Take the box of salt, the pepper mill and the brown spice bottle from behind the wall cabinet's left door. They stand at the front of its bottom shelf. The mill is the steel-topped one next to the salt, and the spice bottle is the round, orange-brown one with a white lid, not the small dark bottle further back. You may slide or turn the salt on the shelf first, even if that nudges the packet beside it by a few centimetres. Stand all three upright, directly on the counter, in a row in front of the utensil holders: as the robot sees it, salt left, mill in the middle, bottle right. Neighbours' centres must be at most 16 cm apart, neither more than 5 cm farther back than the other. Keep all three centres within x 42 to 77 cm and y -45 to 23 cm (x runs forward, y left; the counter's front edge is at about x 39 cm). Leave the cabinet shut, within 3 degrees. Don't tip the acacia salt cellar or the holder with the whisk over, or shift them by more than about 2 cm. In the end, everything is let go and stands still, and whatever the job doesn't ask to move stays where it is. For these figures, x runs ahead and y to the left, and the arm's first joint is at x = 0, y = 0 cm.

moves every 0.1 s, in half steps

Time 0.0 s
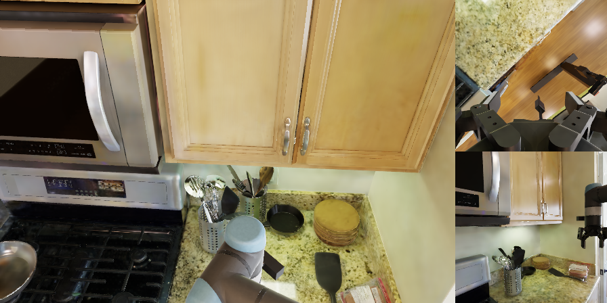C537 R509704362499600502566502425085

R513474530512492494495
R527448560524486488495
R539424589536478482490
R547408607544474478490
R550398617548470476490
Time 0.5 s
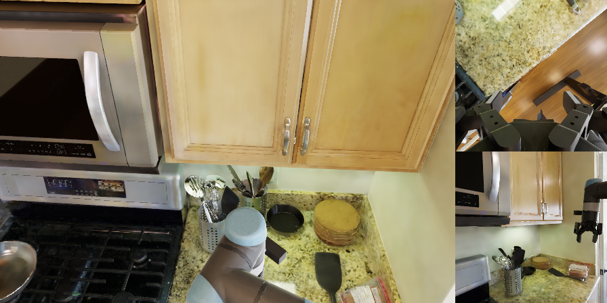C537 R513696371505599515572507431077

R552394621549470474490
R553392624550468473489
R553392624550468473490
R554390625550468473489
R554390625550470473490
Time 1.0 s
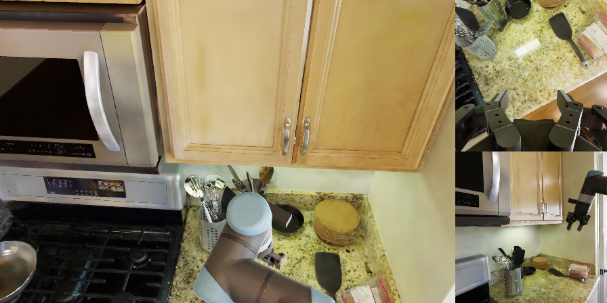C537 R521680390513590542584512447064

R554390625550470473490
R554390625550470473490
R553390624550470473490
R554390622550468473490
R554390622550468473490
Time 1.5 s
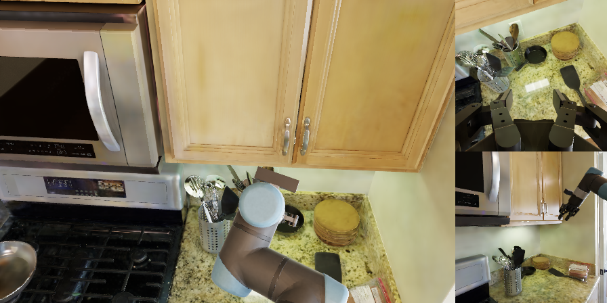C537 R528664409516573566593512464052

R554390622550468473490
R554390622552468474489
R554390622552470474490
R554390622552470474489
R552390621550470473490
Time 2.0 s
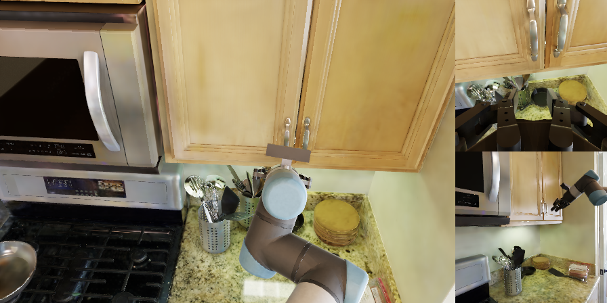C537 R536647427512551585598506482039

R539418591538476479495
R528444563526484485495
R517470535514490491500
R510486517508496496500
R504496508
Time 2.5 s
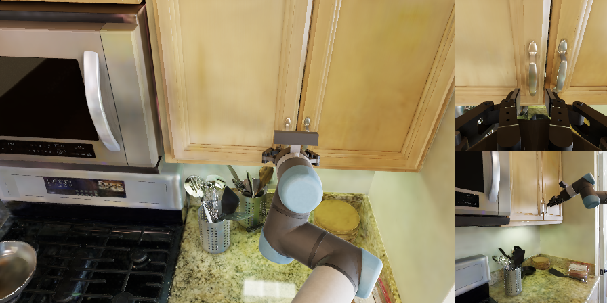C537 R540638437508538592600500491034

R502500504
hold
hold
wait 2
R501506508
R502510521
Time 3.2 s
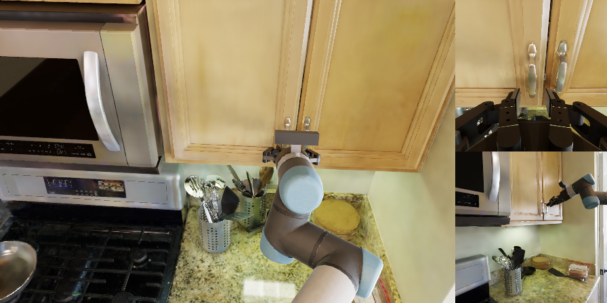C537 R541638437508537593600500491034

R503514532
R503514540
R502514544
R501514546
R500514547
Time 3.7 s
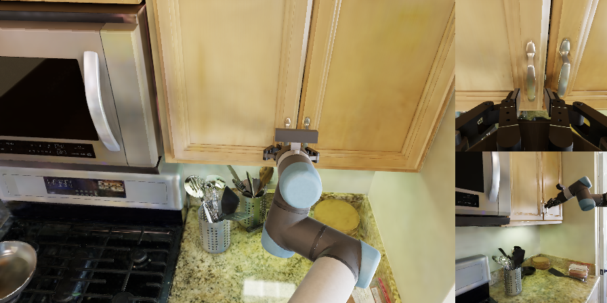C537 R542640443509537592600500491034

R500512540
R500508540498498499494
R501504538498498499494
R500500530500498500488
R499498522500500500489
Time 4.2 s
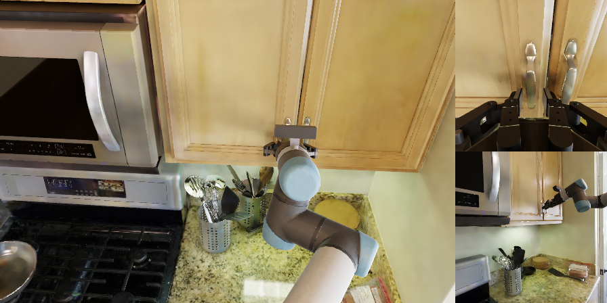C537 R542642448508538592600500491028

R498498513500500500489
R495498506500500500489
R496498502500500500489
R496498499500500500489
R500498497500500500483
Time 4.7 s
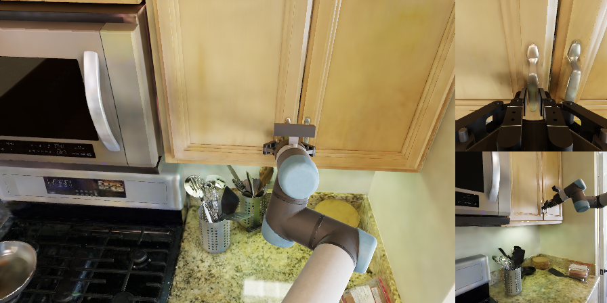C537 R541642450508538592600501491015

R501498496500500500484
R495500486501502498486
R495500484500502500486
R492500474500502500486
R489500464
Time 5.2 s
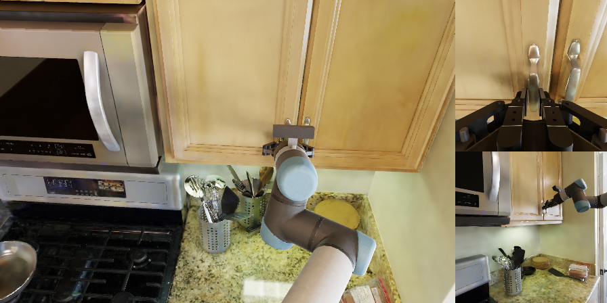C537 R541642448509537592600500491014

R487500458
R486500452500502500490
R484500451
R483500450498502499490
R483500452
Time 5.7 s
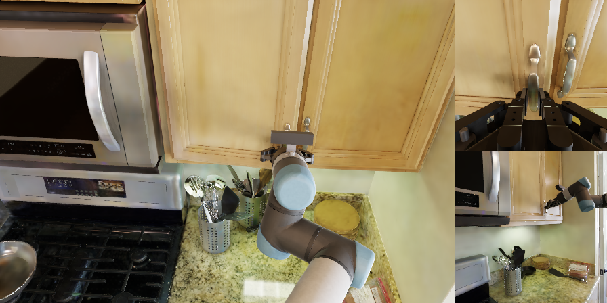C537 R539642442510537592599500489014

R481500451500502500490
R480500453
R479500452500504500490
R479500452
R477500451
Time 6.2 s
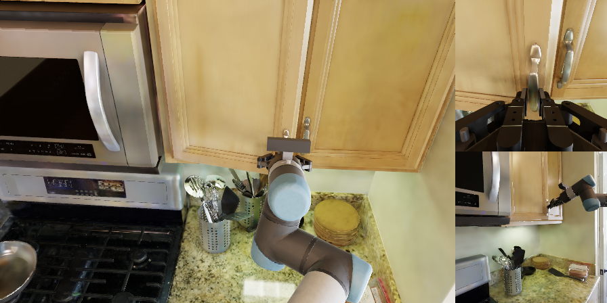C537 R537642435511537592599500488014

R477500451
R477500453500502500490
R476500455
R473500455
R473500455500502500490
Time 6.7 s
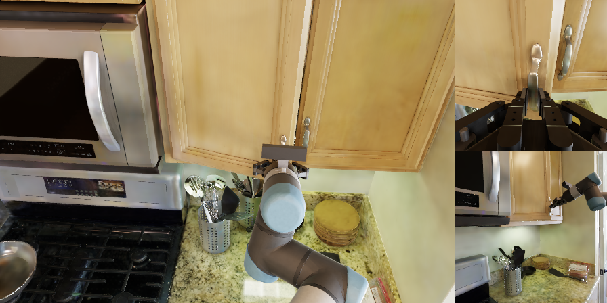C537 R534642428513537592599500486014

R472500454
R470500453500504500490
R470500453
R471500456
R469500457
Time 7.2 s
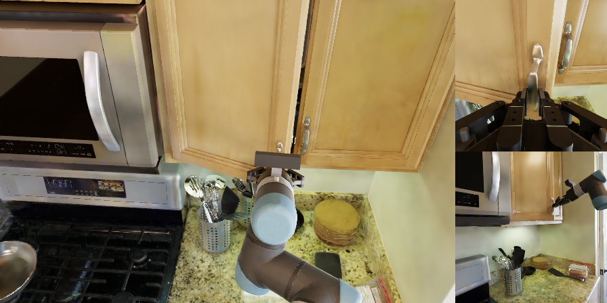C537 R531642422514537592599500485013

R468500459500502500490
R467500458
R467500458
R464500458500502500490
R464500458
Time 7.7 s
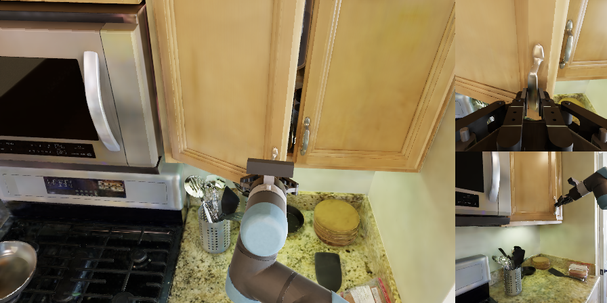C537 R527642416516537591599500483013

R465500459500504500490
R464500461
R461500461
R461500461
R460500463500502500490
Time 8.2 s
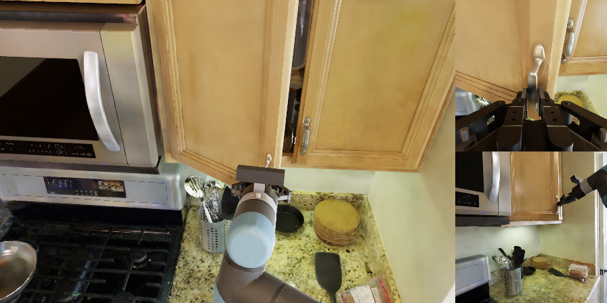C537 R522642410517537591598500481013

R459500462
R459500462
R460500463500502500490
R459500465
R458500466
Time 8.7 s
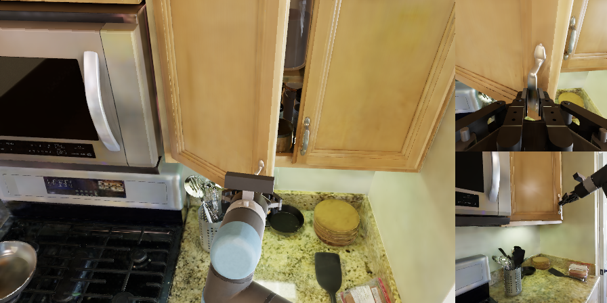C537 R517642405519537591598500480012

R458500466500502500490
R455500467
R455500467500502500490
R455500467
R457500468499502502490
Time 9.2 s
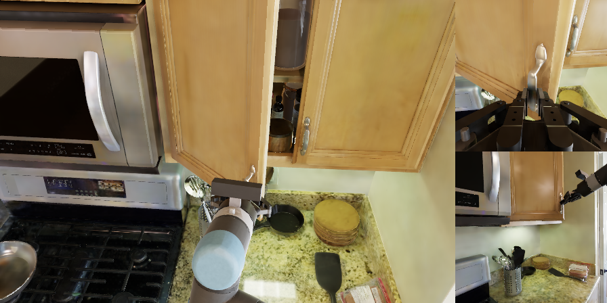C537 R512642400520537590598499478012

R459500472
R462500474
R470500480502502501514
R478500486502500501509
R483500490502500501509
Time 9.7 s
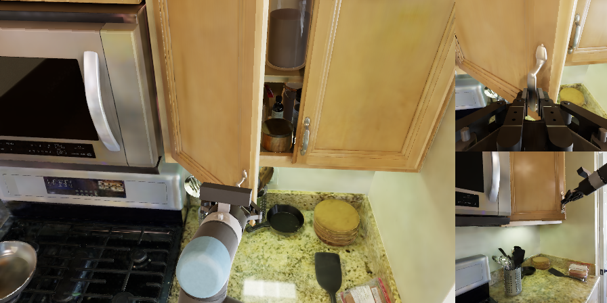C537 R507642397521538590597500477016

R489500492500500500509
R484476458
R479454424
R492454427500494500500
R507462438500488500500
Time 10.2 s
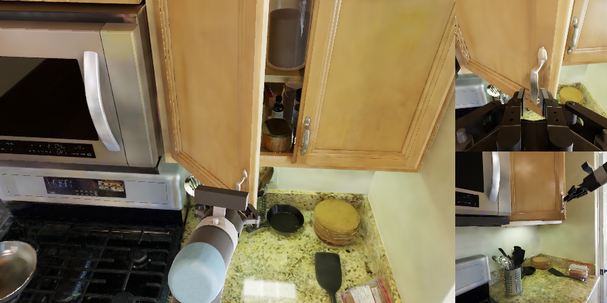C537 R505638391520538590597500478021

R523476459501484498500
R533488475501480498500
R539494484501480498500
R536496489500482500500
R536498492500482500500
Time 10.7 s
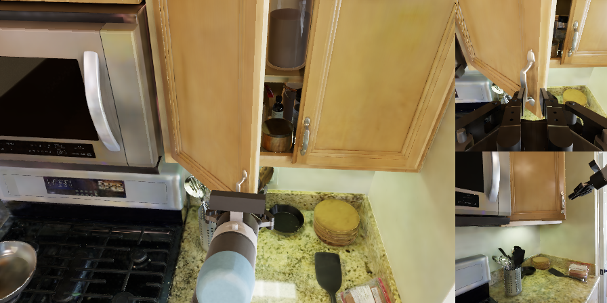C537 R510636387512538592599500487021

R538500493500482500500
R540498493500480500500
R542498494501478498500
R545498493503478500500
R536496495503482500500
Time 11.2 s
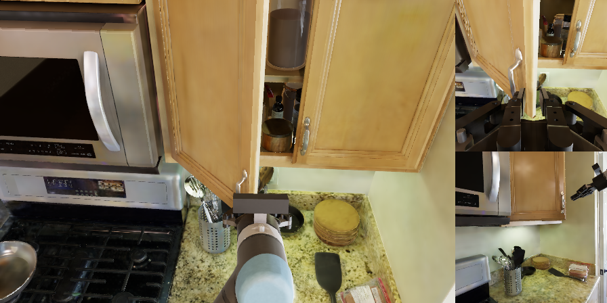C537 R516637387502538592600500497021

R534496501503480500500
R535496506503478500500
R536496512500476500500
R538498513500474500500
R529498511500480500500
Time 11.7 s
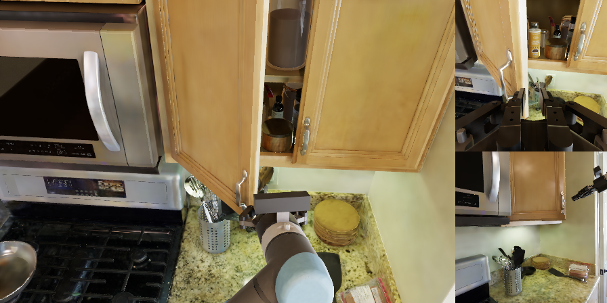C537 R522636388492538592600500509021

R524498515500480500500
R521498518500482500500
R519498522500482500500
R518498523500482500500
R515500524500482500500
